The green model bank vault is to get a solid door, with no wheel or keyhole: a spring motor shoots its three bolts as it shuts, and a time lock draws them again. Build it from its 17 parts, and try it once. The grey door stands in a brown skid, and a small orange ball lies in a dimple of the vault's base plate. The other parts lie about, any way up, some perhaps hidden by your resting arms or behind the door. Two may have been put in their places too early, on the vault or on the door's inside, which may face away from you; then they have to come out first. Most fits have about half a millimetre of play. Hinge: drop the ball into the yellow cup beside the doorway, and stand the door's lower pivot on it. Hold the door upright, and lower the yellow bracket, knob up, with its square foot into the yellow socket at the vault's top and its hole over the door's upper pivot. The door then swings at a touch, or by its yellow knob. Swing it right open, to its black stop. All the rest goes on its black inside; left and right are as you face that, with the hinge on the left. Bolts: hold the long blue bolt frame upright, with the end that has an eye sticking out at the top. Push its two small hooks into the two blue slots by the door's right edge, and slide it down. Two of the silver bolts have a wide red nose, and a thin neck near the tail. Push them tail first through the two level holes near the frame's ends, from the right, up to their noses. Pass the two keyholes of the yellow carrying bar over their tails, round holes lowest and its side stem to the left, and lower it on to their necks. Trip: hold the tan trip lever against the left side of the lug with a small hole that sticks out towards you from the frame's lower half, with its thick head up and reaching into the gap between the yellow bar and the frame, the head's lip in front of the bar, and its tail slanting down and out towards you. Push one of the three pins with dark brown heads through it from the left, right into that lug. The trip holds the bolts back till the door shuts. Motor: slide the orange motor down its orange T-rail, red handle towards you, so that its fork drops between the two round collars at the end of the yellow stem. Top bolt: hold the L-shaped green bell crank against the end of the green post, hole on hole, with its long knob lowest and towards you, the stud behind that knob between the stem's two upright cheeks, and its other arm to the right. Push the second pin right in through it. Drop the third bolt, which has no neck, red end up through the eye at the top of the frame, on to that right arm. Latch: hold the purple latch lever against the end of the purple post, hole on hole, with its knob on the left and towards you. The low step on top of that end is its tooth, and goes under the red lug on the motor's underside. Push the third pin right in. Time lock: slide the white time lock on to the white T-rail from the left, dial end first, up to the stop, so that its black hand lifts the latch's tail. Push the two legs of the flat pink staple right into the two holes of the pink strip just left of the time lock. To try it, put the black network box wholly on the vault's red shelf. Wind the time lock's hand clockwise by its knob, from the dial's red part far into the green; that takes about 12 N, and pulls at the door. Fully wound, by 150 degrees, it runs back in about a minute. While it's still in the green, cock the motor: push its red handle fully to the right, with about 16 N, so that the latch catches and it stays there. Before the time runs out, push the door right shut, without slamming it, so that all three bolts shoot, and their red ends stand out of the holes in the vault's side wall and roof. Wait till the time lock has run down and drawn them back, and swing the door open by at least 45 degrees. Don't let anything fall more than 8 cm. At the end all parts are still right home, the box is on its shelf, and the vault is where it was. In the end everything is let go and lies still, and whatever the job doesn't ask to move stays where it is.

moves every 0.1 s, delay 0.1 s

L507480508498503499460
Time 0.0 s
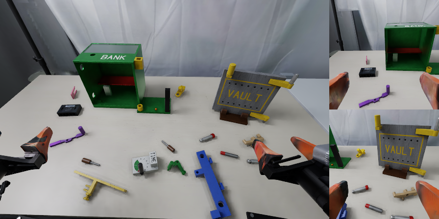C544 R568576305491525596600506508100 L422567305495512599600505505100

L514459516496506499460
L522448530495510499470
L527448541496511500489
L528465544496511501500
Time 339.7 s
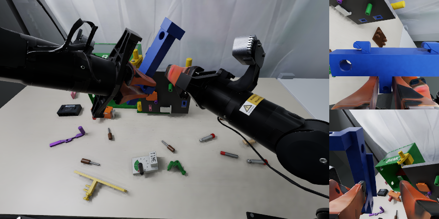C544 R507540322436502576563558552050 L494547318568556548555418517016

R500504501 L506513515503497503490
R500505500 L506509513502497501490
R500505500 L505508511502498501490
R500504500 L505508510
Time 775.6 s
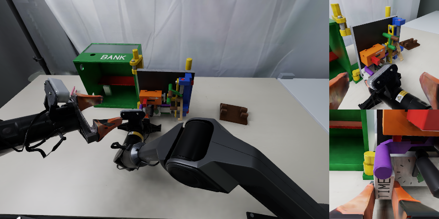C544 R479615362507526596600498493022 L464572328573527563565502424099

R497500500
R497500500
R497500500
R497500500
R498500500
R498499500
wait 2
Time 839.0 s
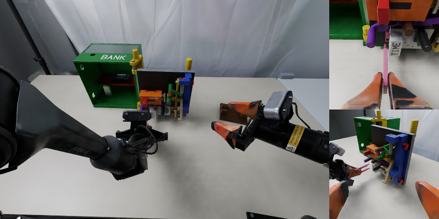C544 R541573324430523568570503571099 L484608342502551586600501497005

hold
hold
hold
hold
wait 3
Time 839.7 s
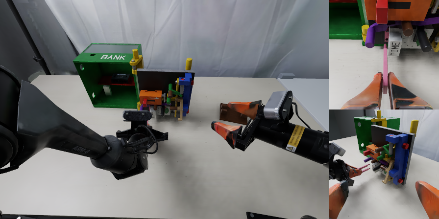C544 R541573324430523568570503571099 L484608342503551586600501496005

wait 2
L500501505501501500496
L501502511502501500496
L501502515
L502500516
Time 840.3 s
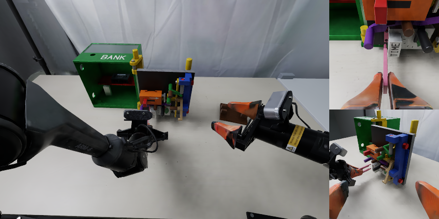C544 R541573324430523568570503571099 L485609345503550586600502495005

L501499512
L502500510
L502500508
L502500508
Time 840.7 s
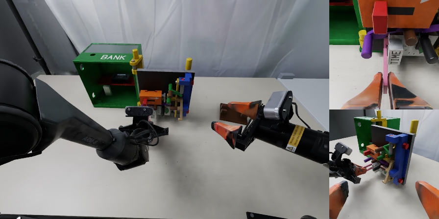C544 R541573324430523568570503571099 L485609349503550587600501496005

L501500506
L501500506
L501500507
L501499506
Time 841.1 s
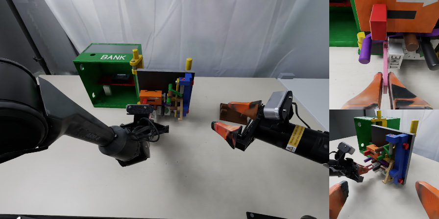C544 R541573324430523568570503571099 L486609351503550587600500496005

L501499504
L501500502
hold
hold
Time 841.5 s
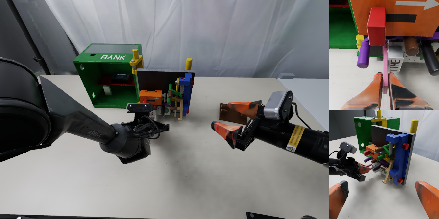C544 R541573324430523568570503571099 L486609352503550587600500496005

hold
hold
hold
L500500501
L499500501
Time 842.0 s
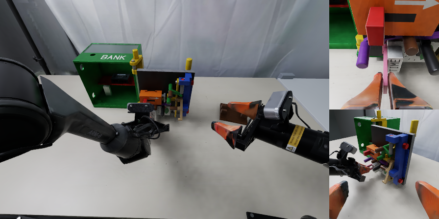C544 R541573324430523568570503571099 L486609353503550587600501496005

L499500502
L500500503
L500499503
L500499503
L500499504
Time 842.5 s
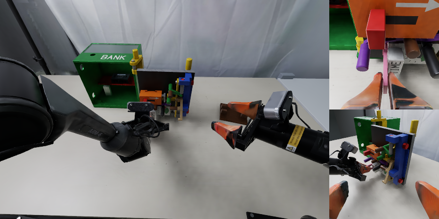C544 R541573324430523568570503571099 L486609354503550587600501496005

L500498504
L499498504
L499498505
L499497505501499500496
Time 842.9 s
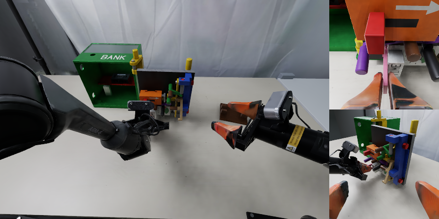C544 R541573324430523568570503571099 L486609355504550586600501495005

L498496505
L498496504502499500496
L498495503
L498495503
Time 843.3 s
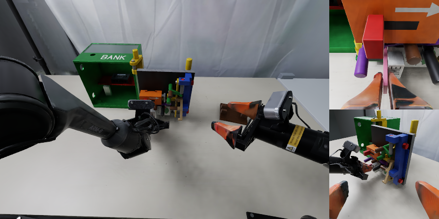C544 R541573324430523568570503571099 L486609355504550586600501495005

L498495503
L498495503
L498495503
L498495503
L498495503
L498496503
L498496502
L498496502
L498496502
L498496502
L498496502
L498496502
L498496502
L498496502
L498496502
L498497504
L498497506502498500496
L498495507503498500496
L497493507504498500496
L496491507504497500496
L495489508505497500496
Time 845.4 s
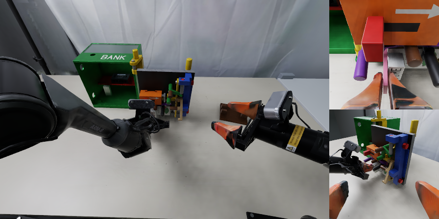C544 R541573324430523568570503571099 L486609356504550586600501495005

L495489509505497500496
L495489509505497499496
L495489509505497499496
L495489509505497499496
L496491507504498500496
L498493505503498500496
L499495503
L499495503502499500496
L500497501
L501499500500500499496
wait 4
L500499500501500500514
L500499500501500500512
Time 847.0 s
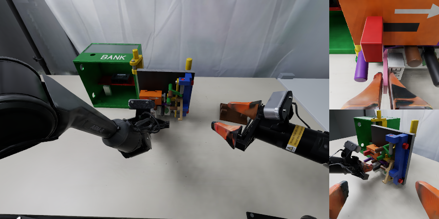C544 R541573324430523568570503571099 L486609356503550587600502495008

L501499500500500500508
L503499500
L503499500
L504499500
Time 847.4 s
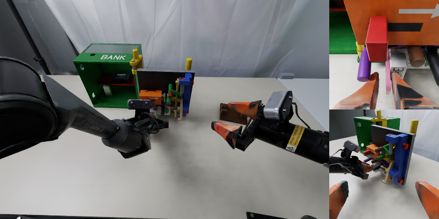C544 R541573324430523568570503571099 L485609356502550587600502496016

L503499500
L503499500
L503499500
L503499500
L503499500
L503499500
L503499500
L503499500
L503499500
L503499500
L503499500
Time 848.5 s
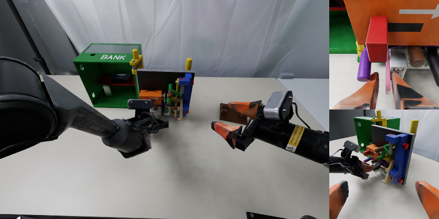C544 R541573324430523568570503571099 L485609356503550587600502496016

L503499500
L503499500
L503499500
L502499500
L502499500
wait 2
L501496494
L501493487
L502486476500502499540
L500487466498503500540
L497493463496503501525
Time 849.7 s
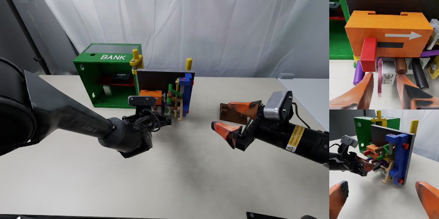C544 R541573324430523568570503571099 L489600352507546588600498493050

L503492467494508499506
L509488471492513497500
L507497478492511499500
L511498477492514500500
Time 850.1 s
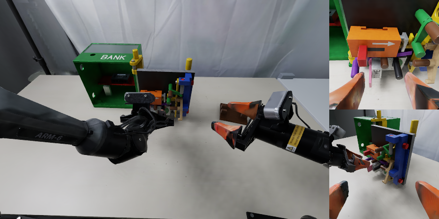C544 R541573324430523568570503571099 L492592346517546587598492485055

L513497475492516500500
L510501477493514500500
L512499476493515500500
L513497474493517500500
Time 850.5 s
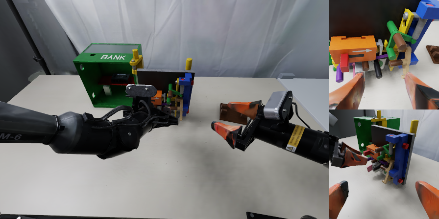C544 R541573324430523568570503571099 L499584340534547581594488468055

L510500476493514501500
R497487510507504502460 L512497474493515501500
R494474521513508504460 L514493472493518501500
R495465526517513505460 L518485470494522502500
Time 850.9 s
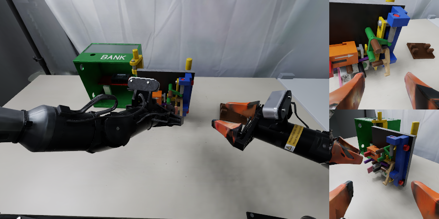C544 R539570326431519569571500571066 L505576334549547573586484452055

R499460528518516507470 L521480470494523503500
R503464522515517507483 L519479477495521505500
R505467517512517506494 L517479483496520507500
R505474512509514505500 L511487488497516508500
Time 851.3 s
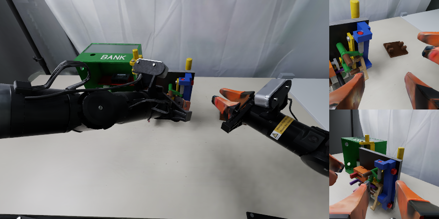C544 R537560333442503582582495558037 L512563329565547559572484433055

R506481508506512505500 L508491501497511510500
R506484507504512505500 L506493513497507512500
R505485506503512505500 L505494521497504512500
R505489505501512505500 L502503528496501511500
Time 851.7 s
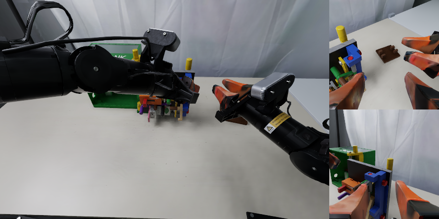C544 R538557336452497587587497548036 L516552332568549555566492425055

R505492506499511505500 L501510533495498510500
R504494506498511505500 L500513535495496509500
R500497507496510505500 L499516537495494508500
R496500509495510504500 L498518539495493507500
